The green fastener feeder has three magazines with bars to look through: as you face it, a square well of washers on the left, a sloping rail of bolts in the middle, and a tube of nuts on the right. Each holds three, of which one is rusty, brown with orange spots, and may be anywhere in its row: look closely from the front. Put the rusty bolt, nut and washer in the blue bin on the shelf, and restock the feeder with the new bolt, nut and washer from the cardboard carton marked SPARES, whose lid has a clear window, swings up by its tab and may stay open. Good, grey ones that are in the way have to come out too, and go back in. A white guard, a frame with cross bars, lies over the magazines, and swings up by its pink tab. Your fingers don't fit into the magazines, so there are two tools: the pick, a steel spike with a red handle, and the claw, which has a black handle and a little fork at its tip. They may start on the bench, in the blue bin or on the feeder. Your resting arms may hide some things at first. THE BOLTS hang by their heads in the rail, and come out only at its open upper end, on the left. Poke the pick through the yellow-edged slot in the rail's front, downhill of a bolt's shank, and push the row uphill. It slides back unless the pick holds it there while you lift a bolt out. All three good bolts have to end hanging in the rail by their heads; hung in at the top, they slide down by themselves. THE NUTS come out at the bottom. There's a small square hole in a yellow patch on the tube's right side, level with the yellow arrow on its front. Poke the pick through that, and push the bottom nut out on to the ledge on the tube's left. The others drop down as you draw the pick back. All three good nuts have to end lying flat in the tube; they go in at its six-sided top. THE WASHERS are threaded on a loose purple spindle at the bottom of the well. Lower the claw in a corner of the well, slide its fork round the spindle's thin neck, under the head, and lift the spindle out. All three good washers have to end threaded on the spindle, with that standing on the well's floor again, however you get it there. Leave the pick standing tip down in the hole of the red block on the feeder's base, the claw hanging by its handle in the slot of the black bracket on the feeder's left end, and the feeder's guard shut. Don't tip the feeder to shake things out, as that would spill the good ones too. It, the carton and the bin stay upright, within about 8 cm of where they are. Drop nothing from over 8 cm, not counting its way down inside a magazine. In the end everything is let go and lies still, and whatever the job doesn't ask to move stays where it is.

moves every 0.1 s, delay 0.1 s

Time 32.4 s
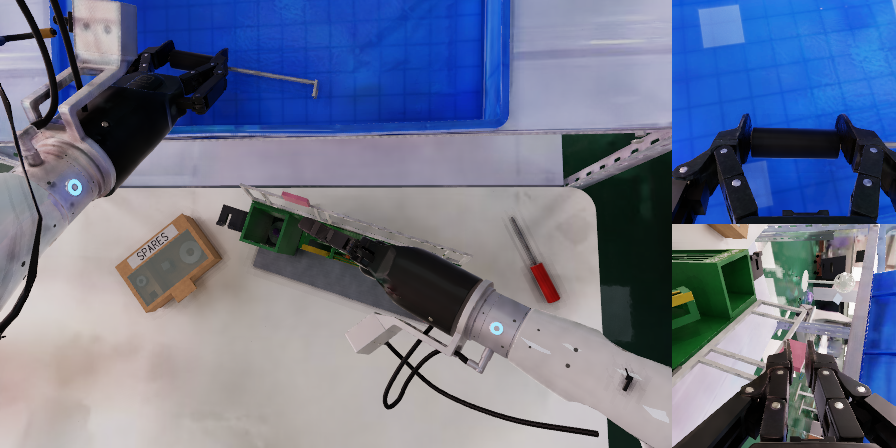C582 R474655265418540541465408519018e583599177 L446630319514563576598501482064e406570197

R506503496496502501534 L498470483494496495490
R505504496497501500522 L499472483494497495490
R506505495495501500511 L500477479494499496490
R508506493494501501500 L499482471493500497490
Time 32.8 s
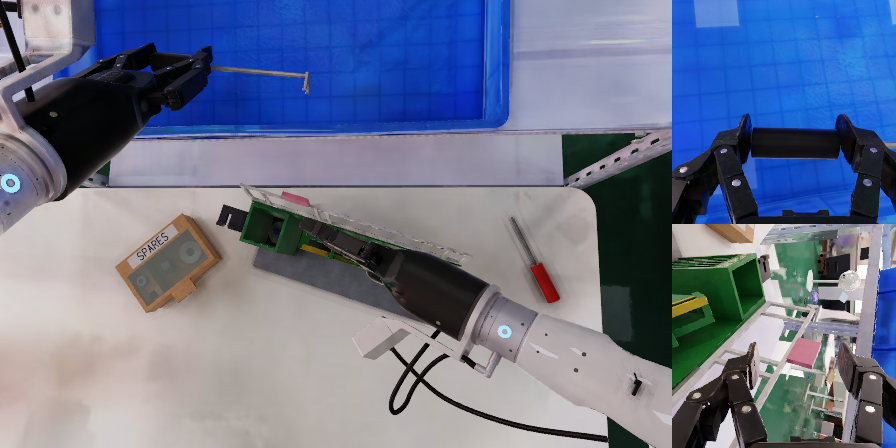C582 R476657263418541540467409525060e584599176 L446620313515568571599493486064e405562198

R509505493495501501500 L499482467492500498490
R506503496496501501500 L499487479495500499490
R506504495495501501500 L500494478495500498490
R507505492494501501500 L501501468493500497490
